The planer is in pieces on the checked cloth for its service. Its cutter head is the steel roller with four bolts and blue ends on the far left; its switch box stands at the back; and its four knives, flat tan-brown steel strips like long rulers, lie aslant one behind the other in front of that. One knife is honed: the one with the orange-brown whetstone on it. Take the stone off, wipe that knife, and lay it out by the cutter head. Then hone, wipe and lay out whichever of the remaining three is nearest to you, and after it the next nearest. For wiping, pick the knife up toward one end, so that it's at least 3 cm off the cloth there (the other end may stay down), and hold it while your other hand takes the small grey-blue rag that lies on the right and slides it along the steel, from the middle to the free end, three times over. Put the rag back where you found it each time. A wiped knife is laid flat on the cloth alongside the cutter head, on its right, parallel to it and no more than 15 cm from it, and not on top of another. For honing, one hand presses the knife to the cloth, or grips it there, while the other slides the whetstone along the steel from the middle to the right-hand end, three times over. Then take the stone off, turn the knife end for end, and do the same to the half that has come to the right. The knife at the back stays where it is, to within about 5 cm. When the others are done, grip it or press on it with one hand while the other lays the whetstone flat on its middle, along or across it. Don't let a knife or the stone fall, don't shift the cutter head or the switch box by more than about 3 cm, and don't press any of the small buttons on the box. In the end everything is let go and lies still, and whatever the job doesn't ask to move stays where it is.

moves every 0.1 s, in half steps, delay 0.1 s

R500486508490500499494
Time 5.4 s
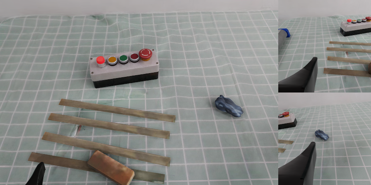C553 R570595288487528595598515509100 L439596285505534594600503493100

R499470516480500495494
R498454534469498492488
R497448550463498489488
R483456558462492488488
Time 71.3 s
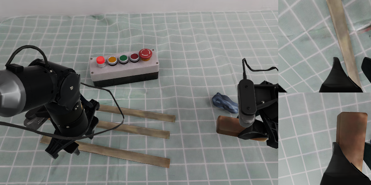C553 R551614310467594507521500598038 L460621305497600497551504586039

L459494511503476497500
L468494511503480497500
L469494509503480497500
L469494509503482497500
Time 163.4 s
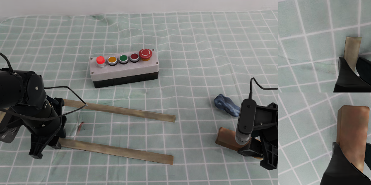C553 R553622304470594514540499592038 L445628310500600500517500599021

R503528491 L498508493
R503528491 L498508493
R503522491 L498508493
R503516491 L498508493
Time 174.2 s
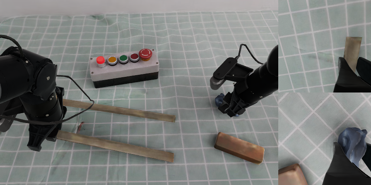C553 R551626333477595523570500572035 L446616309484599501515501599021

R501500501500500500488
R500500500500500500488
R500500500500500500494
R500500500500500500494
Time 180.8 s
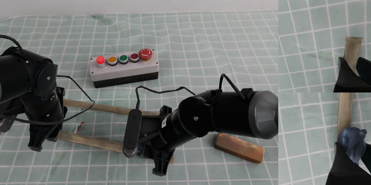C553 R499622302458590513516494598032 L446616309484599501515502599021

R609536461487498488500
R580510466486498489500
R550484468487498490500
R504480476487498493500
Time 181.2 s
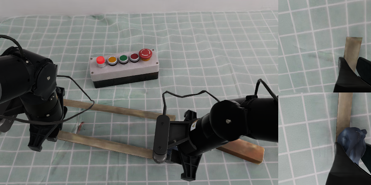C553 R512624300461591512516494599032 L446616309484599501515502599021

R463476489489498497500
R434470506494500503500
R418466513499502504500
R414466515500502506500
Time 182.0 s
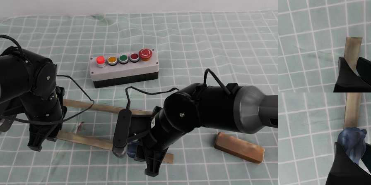C553 R492621301462592507515499599032 L446616309484599501515501599021

R420466514
R418468513499500504500
R420470514499500504500
R449492507
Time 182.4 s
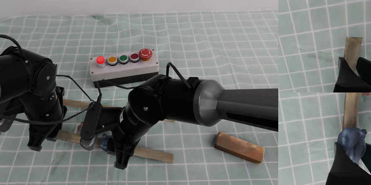C553 R478619304460591507515499599032 L446616309484599501515501599021

R479516502
R525524494
R556528487499502499500
R582534484497502494500
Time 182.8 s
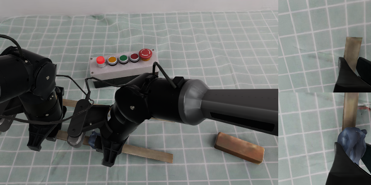C553 R474618304456590509515497599032 L446616309484599501515501599021

R601536478494500489500
R613538475490500485500
R613540472487498485500
R613538469487498485500
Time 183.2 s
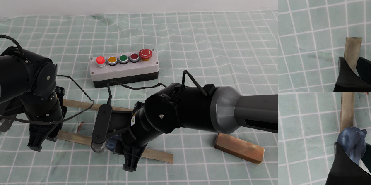C553 R485620303455589512516494599032 L446616309484599501515501599021

R614540468487498485500
R612538466488500486500
R614538465488500486500
R614538462486498486500
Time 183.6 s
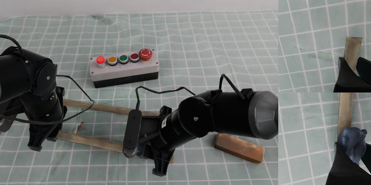C553 R499622302458590513517494598032 L446616309484599501515501599021

R609536461486498486500
R580510466486498489500
R550484468487498490500
R504478476487498493500
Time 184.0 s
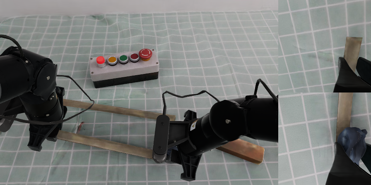C553 R512625300461591512516494599032 L446616309484599501515501599021

R463476489490498499500
R434470506
R418466513
R415464516500500506500
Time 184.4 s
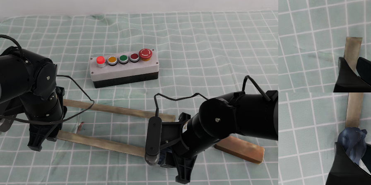C553 R507624298464593506515500599032 L446616309484599501515501599021

R418466516
R417464515500502506500
R415464516500502506500
R417464515500502506500
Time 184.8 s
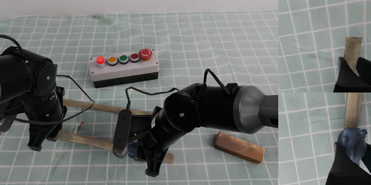C553 R493621301462592507515499599032 L446616309484599501515501599021

R418466516
R417466515499500504500
R421468513
R451492508
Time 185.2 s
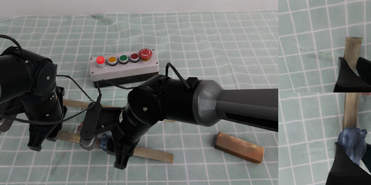C553 R478619304460591507516499599032 L446616309484599501515501599021

R479516502
R525524494
R556528487
R582534484
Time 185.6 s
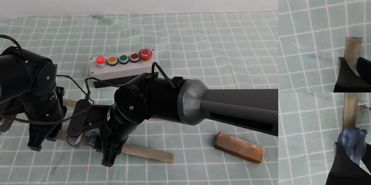C553 R474618304457590509516498599032 L446616309484599501515501599021

R601536478493500490500
R613540475490500485500
R613540472490500485500
R613540469490500485500
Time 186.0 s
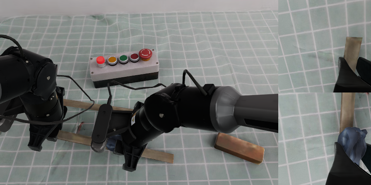C553 R485620303455588512516495599032 L446616309484599501515501599021

R614540468487498485500
R612540466487498485500
R614538465486498486500
R615538461486500486500
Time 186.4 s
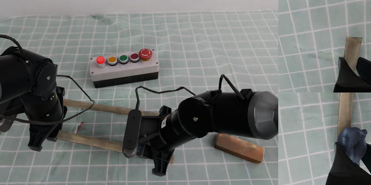C553 R499622302457590513516494598032 L446616309484599501515501599021

R611536459486498486500
R581506464487498488500
R552476469487498490500
R536452474486498492500
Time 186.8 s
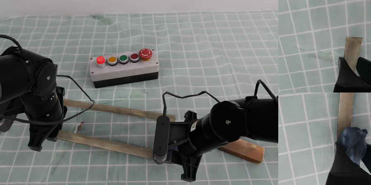C553 R512625299462592511516495599032 L446616309484599501515501599021

R524422490490500496500
R530424523499512501500 L483498503498500490490
R543440547501522501500 L466498506497500480490
R556462560501526501500 L457498516495514479490
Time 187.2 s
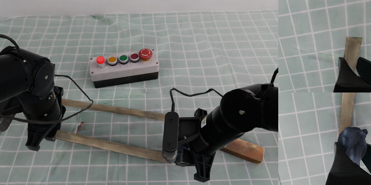C553 R517619298466594505517501598032 L444616310485599500516502599021

R559470565503528503500 L460500528497526480490
R561474567503526503500 L466502542500538486490
R562476565501526501500 L467508546498544490490
R561478564501524501500 L468510547498548493490
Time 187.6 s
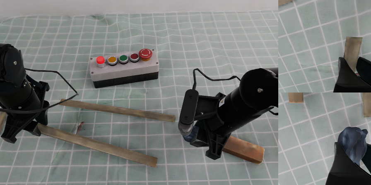C553 R527618308468594511533500594032 L436616314494600499530502595021

R561480564501526501500 L468510547498550496490
R562482562501524501500 L468510545498550496490
R564482564501526501500 L467512543496550496490
R564482564501526501500 L467512543496550496490
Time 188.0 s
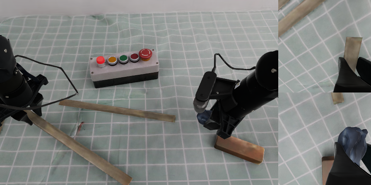C553 R537618319471594516547500588032 L430617322496600500556502583021

R562480565501526501500 L468512542496550496490
R559480560501524501500 L468510542496548496490
R555480555500522500500 L467510540496548496490
R536478535500514500500 L467512540496548496490
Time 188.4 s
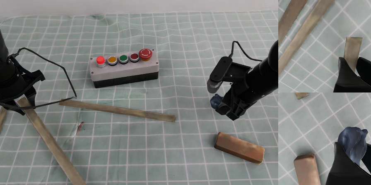C553 R547619329474595519559500581032 L424618329496600500577503563021

R520476517501508501500 L468512539496550496490
R509476505 L468512539496550496490
R507476504 L470510537497548494490
R504476504 L479508524497532494490
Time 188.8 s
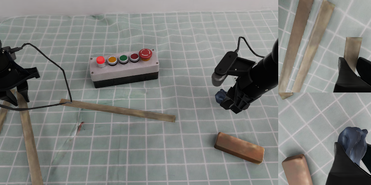C553 R550619332475595520562500578032 L417620337497600500592503539021

R504476504 L483508520496528496490
R504478504 L485508519496524496490
R503482503 L488508519496524496490
R500488503 L488508516496520496490
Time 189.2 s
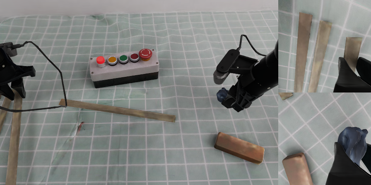C553 R550618332475595520563500578032 L413620341498600499597502522021

R499494501 L493506510498514496490
L495506509498512496490
L495506509498512496490
L493506510497512497490
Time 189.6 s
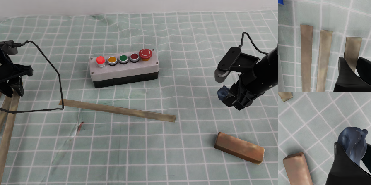C553 R551617332475594521563500578032 L411621343498600499599502513021

L492508511497514497490
L494506506496510496490
L497506503497506497490
L501504499
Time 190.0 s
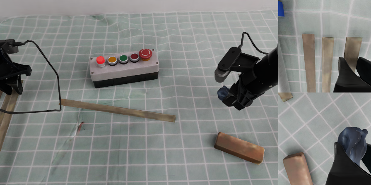C553 R551617332475594521563500578032 L410621345498600499600502506021

L501504499
L501504499
L501504499
L503504500
hold
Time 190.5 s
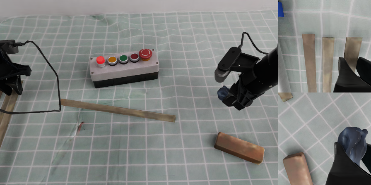C553 R551617332475594521563500578032 L410622345499600498600501505021

hold
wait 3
R500512500 L501512499
R500522500 L501524499
R501536499 L501534499
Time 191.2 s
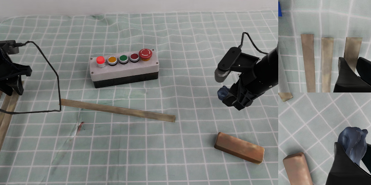C553 R550617332475594521563500578032 L410622345500600498600500506021

R501548499 L503540500
R501552499 L503530500
R501552499 L503518500
R501538499 L504510498
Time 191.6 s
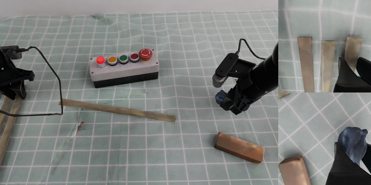C553 R550622332474594521563500578032 L410627345500600498600500506021

R503526497 L504506498
R503516497499500499532 L504506498501500499514
R503514497499500499532 L503506500501500499510
R503514497499500499520 L503504500500500500507
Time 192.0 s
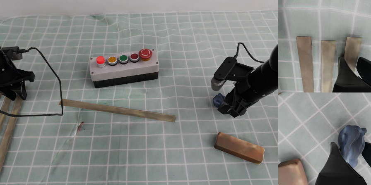C553 R550624332474594521563500578052 L410627345500600497600500506026

R503514497
R503512497
R503508497
R501504499
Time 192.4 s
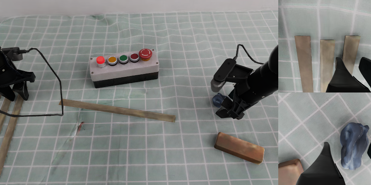C553 R550625332475595520563500578063 L411627344500600497600500506030

R501482499 L499480501
R500460500 L500460500
R500438497 L508452500501490499500
R501420496 L517450500504482498500
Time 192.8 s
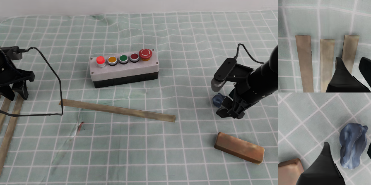C553 R550623332474594521563500577063 L411626344500600497600500506030

R505436472500492500500 L531466497507466496469
R510458449500486500500 L547480495507456493469
R514482430499482499500 L554492493505452491484
R515496420499480499500 L554496496508450491500
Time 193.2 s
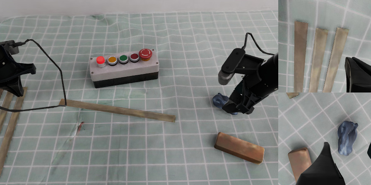C553 R551615328474594521560499580063 L415621343502600499597498524000

R512502421497480500500 L551494496508448491500
R511502422499480501500 L551494496510448493500
R511500422499482501500 L551494496510448493500
R511500422500482500500 L552494497508448491500
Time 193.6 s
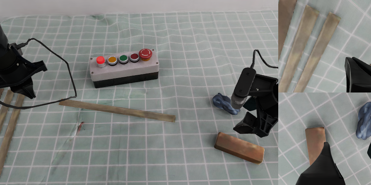C553 R554616315472594517551499586063 L424621341505600504587494550000

R508500428500482500500 L552494497508448491500
R508502431499482501500 L551494496508448491500
R505498455499488501500 L551494496510446493500
R501496476499494501500 L551494496510446493500
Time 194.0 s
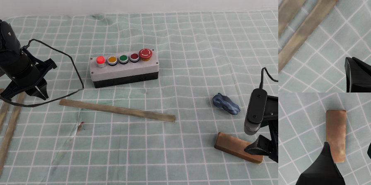C553 R556617304471594515543498590063 L432621340506599509569489572000

R498494490 L549494498510448493500
R498494493 L547496498508450491500
R498496493 L531496499507466496500
R497496492 L525494499506470497500
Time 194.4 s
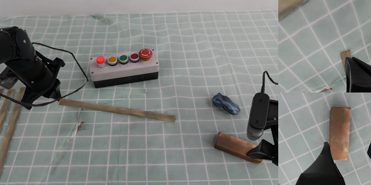C553 R556617303471594515542498591063 L441622339507599515545484588000

R498496493 L523494500506474497500
R500498494 L521494498506474497500
L518496498504478498500
L510494501503486500500
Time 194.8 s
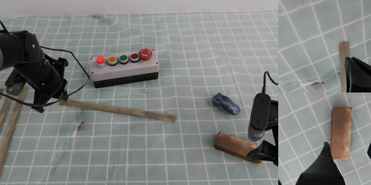C553 R556616302470594515541499591063 L445622338507598518531481593000

L510494501504486501500
L511494500504486501500
L514494500506484500500
L511496500504486498500
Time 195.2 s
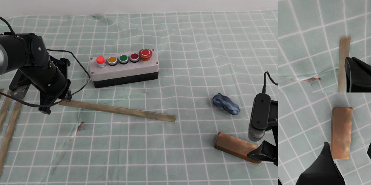C553 R556616302470594514541499591063 L447622338505598519523480595000

L507496501503490500500
L501494501
L499494501
L497494503
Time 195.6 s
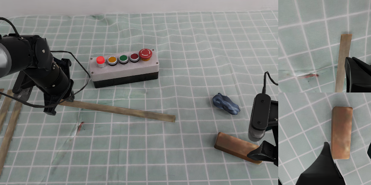C553 R556616302470594514541499591063 L449622337505598520517479596000

L497494503
L497494503
L499496501
L500496503
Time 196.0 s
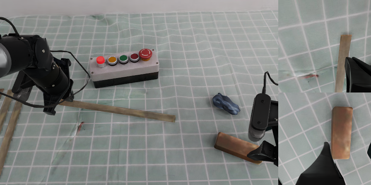C553 R556616302470594514541499591063 L448621337504598521517479596000

hold
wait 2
R493512504 L500508503
R486526506 L502518504
R480540509 L503528506
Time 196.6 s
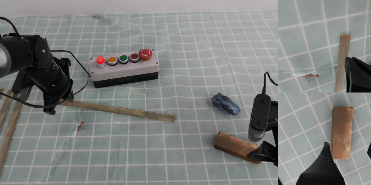C553 R556617302470594514542500591063 L449621338504598521518478596000

R478548515 L503538506
R479546516 L501544501
R479544516 L501546499
R485530513 L500536497
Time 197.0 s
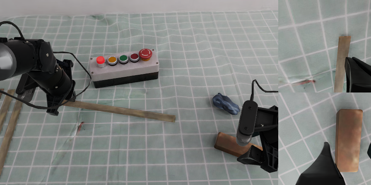C553 R553623302470594513542501591063 L449625339504597523518477596000

R493518510 L500526494
R496508507 L500518494
R499506504 L500516494
R499506504500498500494 L500514494
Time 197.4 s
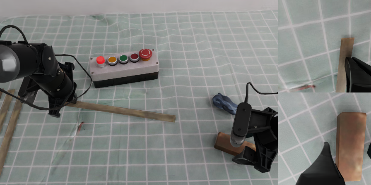C553 R551626303470594513542501591063 L449627340504597523518477596000

R499506504500498500494 L500514494
R499504504501498499488 L500512494
R499502504501500499488 L500508494
R500500503501500499488 L500508494
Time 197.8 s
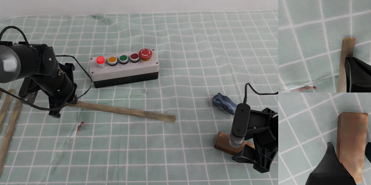C553 R551626304470594513541501591050 L449627339504597522518477596000

R501500501500500500488 L500508494
R500500500500500500488 L500508494
R500500500500500500488 L500508494
R500500500500500500488 L500508494
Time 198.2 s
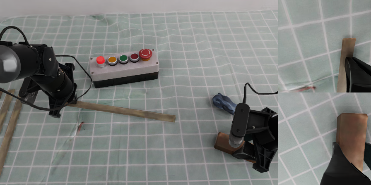C553 R551626304470594514541500591038 L449627340504597523518477596000

R500500500500500500494 L500508494
R500500500500500500494 L500508494
R500476500500500500494 L500508494
R500454500500500500504 L500508494
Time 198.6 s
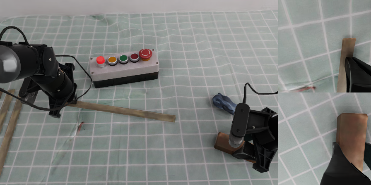C553 R551626304470594514541500591038 L449627340504597523518477596000

R483440509500498500500 L500508494
R466434515 L500508494
R445452522501494501500 L500508494
R433468527501492501500 L500508494
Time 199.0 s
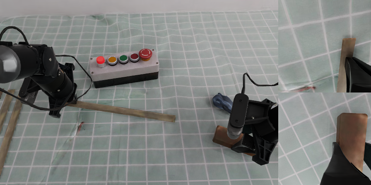C553 R548619306470595513540500592038 L449627340504597523518477596000

R424482530501490501500 L500508494
R423490531500492500500 L500508494
R424490533500492500500 L500508494
R423490534503492500500 L500508494
